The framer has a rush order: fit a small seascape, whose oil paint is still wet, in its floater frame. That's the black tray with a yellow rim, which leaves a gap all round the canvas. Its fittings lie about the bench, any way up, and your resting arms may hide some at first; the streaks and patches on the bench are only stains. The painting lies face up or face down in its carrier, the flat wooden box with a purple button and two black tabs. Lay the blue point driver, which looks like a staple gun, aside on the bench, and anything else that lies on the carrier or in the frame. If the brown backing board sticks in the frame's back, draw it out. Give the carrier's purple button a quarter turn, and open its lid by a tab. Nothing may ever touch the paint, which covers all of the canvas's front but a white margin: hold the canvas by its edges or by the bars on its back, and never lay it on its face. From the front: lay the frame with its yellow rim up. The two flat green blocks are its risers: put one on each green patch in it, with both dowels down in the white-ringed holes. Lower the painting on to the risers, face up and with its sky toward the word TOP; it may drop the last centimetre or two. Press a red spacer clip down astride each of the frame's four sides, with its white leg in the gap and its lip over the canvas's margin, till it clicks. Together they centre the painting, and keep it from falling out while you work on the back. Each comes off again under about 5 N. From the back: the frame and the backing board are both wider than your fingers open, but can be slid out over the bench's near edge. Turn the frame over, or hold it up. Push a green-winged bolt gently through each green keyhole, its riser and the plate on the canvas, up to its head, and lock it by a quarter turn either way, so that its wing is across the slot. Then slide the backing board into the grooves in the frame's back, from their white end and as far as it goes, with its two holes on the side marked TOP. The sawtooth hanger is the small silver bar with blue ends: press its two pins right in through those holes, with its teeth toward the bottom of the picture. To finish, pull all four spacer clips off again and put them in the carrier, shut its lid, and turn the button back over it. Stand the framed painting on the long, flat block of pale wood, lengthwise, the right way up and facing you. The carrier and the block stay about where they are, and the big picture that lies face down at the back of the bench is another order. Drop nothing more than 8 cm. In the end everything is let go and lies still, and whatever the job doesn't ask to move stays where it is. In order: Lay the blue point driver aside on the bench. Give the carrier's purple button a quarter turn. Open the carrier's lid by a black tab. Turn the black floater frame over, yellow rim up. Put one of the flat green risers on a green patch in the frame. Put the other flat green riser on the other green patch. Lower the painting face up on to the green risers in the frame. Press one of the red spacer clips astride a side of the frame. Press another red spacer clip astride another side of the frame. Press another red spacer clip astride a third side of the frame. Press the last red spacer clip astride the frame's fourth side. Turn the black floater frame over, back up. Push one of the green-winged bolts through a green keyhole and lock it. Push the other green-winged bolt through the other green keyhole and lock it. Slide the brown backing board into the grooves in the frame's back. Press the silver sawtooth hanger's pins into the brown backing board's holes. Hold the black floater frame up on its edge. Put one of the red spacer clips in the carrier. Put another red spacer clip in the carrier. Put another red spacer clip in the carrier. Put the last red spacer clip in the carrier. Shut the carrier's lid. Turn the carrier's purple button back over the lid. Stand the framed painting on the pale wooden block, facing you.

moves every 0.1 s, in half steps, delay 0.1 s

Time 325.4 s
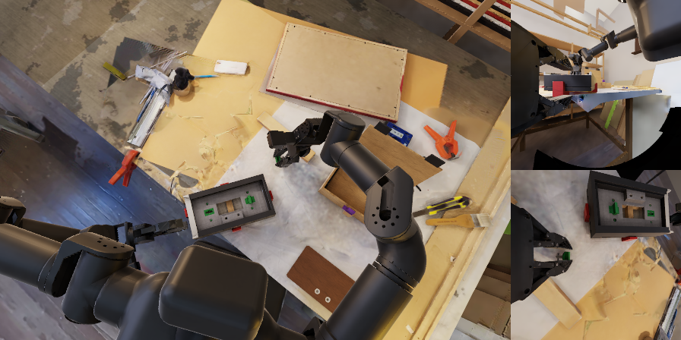C574 R519736330463592492480500598027e566636260 L445732273597500524500600500065e351652261

R498502500
R496502500
R496504500
R496506500
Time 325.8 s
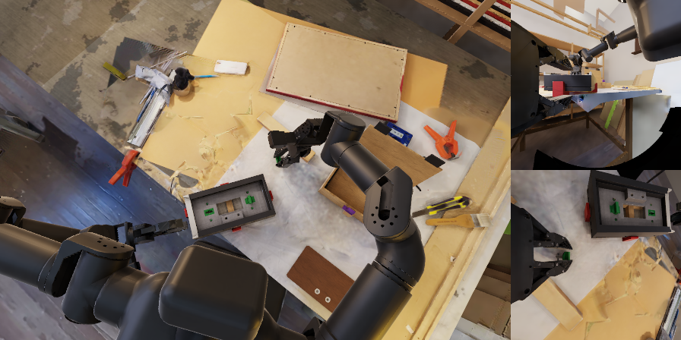C574 R519737329462592492480501598027e566638260 L445732273597500524500600500065e351652261

R496506502e508516496
R498506502e508518496
R496504500
hold
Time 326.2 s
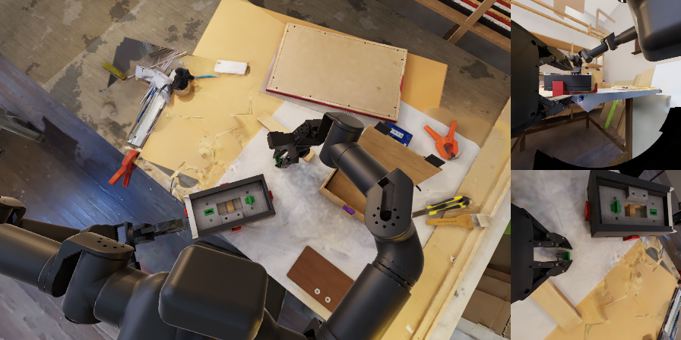C574 R519739330462592492480501598027e567640260 L445732273597500524500600500065e351652261

R500502500
R500504502
R500504502
R498504502
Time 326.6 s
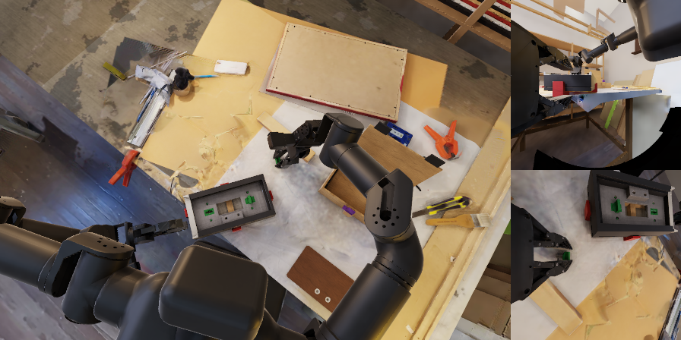C574 R519739330462592492480501598027e567640260 L445732273597500524500600500065e351652261

R496502500
R498504500
R498506500
R500500500
R500500500
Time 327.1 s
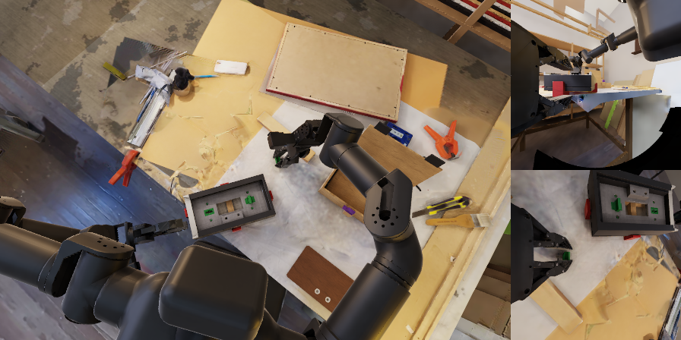C574 R519739330462592492480500598027e567641260 L445732273597500524500600500065e351652261

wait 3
R498500500500500500522
R498500500500500500522
R500500500500500500518
R500500500500500500507
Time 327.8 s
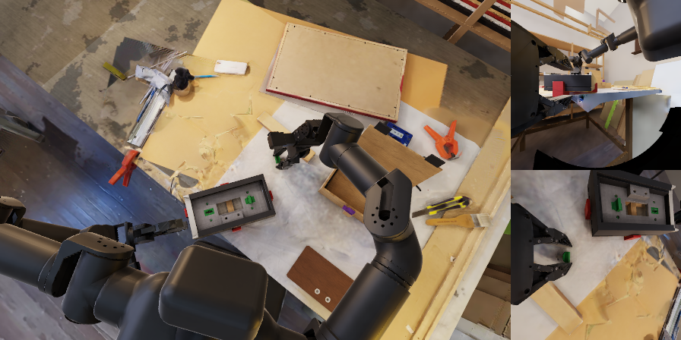C574 R519740330462592492480500598046e567641260 L445732273597500524500600500065e351652261

hold
hold
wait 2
R502484500
R504470500
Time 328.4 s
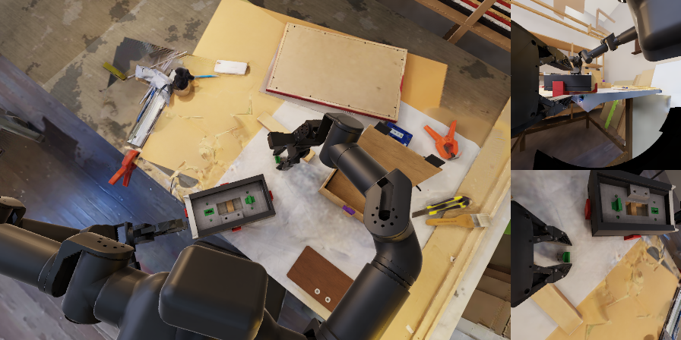C574 R519739330462592492480501598047e567640260 L445732273597500524500600500065e351652261

R510450505
R512440505
R508460506
R502486504
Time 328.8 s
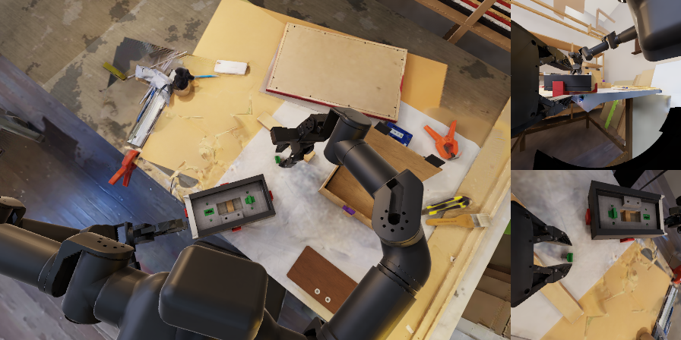C574 R521730331462592492480500598047e569636259 L445732273597500524500600500065e351652261

R500500498500500500460
R500500498500500500460
R500500500500500500463
R502498502500502500482
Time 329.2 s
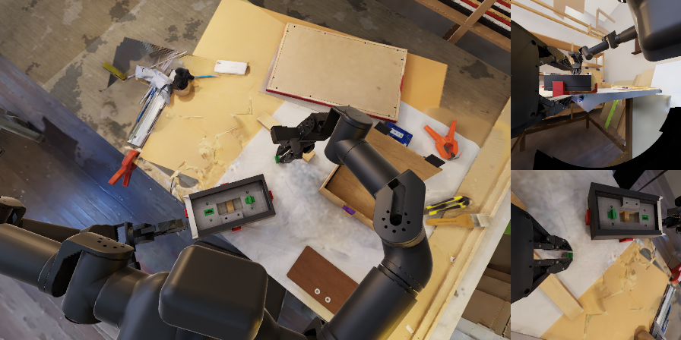C574 R521730330462592492480500598012e569635259 L445732273597500524500600500065e351652261

R502498502500502500495
R500498500
hold
hold
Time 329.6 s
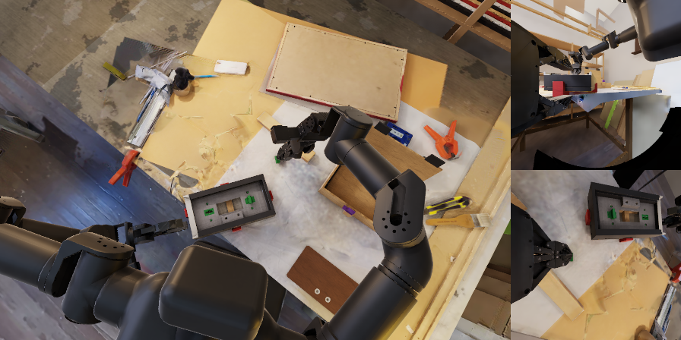C574 R521730330462592492480500598000e569635258 L445732273597500524500600500065e351652261

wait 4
R500500500500502504500e504504498
R498498496497510512500e517508489
R497494490497520522500e533512478
R495488486494530530500e550518463
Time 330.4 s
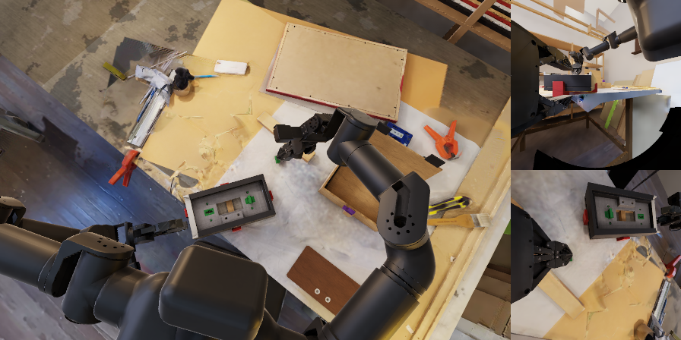C574 R520729330454589495488500599000e573636255 L445732273597500524500600500065e351652261

R499480482490540537500e561524450
R505472482489548543500e570528436
R519464481487554547500e575530420
R531456478485558549500e574532406
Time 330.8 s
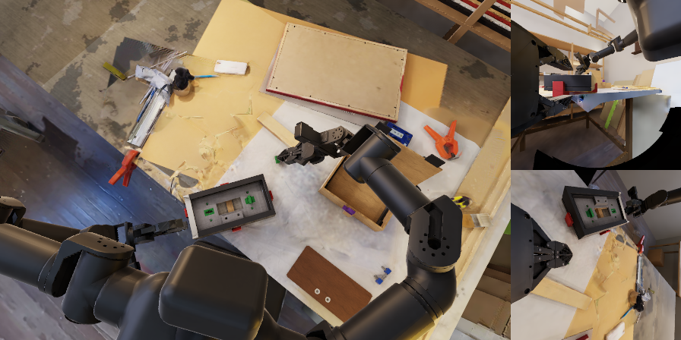C574 R521724327432573506517508598000e584640245 L445732273597500524500600500065e351652261

R546452475483558549500e568530394
R554448467481558549500e561528381
R565448460479558545500e552524371
R569448448477556543500e540518364
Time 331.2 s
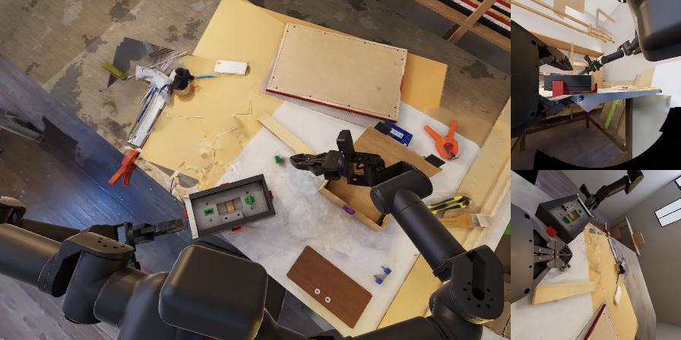C574 R533712321419546535554536576000e598646219 L445732273597500524500600500065e351652261

R568450440478552539500e526512363
R564454434478546535500e514506367
R554456429478540531500e502500374
R544462429480536527500e491494381
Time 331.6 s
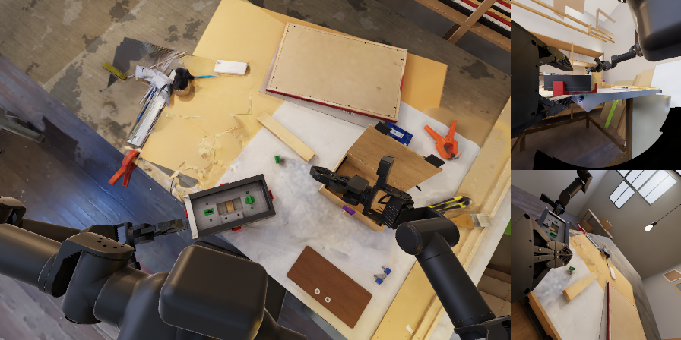C574 R544703310424534555562560550000e602648195 L445732273597500524500600500065e351652261

R534466432483528521500e484490395
R524472435483522517500e481488413
R515474449487518513500e480488429
R508482462491512510500e483490449
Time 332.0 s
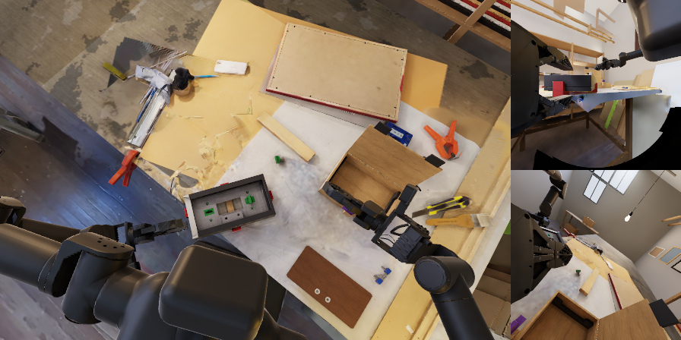C574 R551696295431530566559576526000e600646175 L445732273597500524500600500065e351652261

R505490476496506506500e490494471
R503498490e495496488
hold
hold
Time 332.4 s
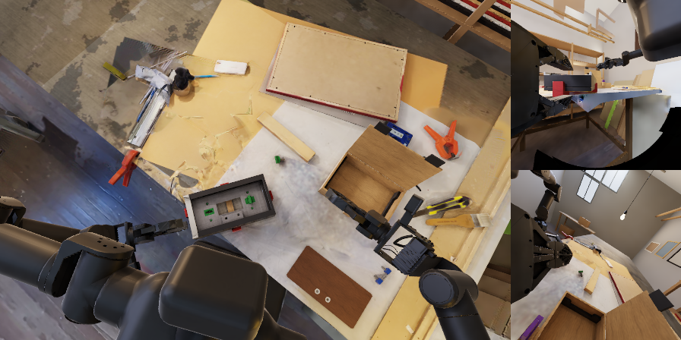C574 R552695292432530567558578523000e598645169 L445732273597500524500600500065e351652261

hold
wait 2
R505514488496504500500e497498490
R519554453484512503500e484492463
R536600402467524508500e468482432
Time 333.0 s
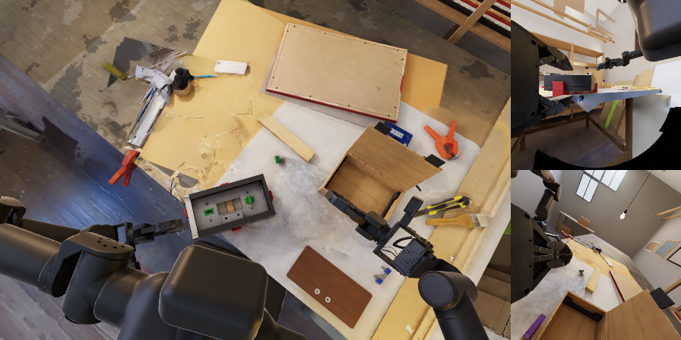C574 R552697290434532568558579520000e597644167 L445732273597500524500600500065e351652261

R541634354453534511500e449466409
R533640316445538511500e434446402
R520626293441540510500e421426409
R507600292443540511500e416414427
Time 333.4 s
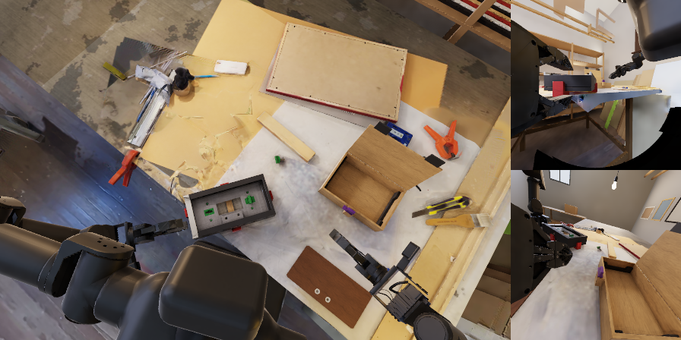C574 R560725254450554568551582474000e584634149 L445732273597500524500600500065e351652261

R495570311449536507500e421412449
R491542349460528506500e434424470
R492520405474518504500e459452485
R494510460488508501500e482480495
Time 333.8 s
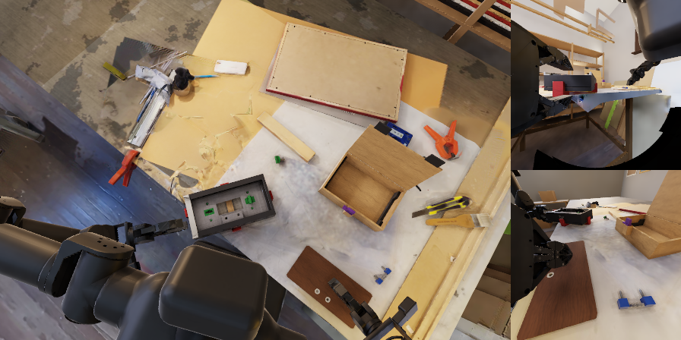C574 R560735224461570560540571442000e572621140 L445732273597500524500600500065e351652261

R497504490
R498502498
hold
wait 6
L500478500500500500483
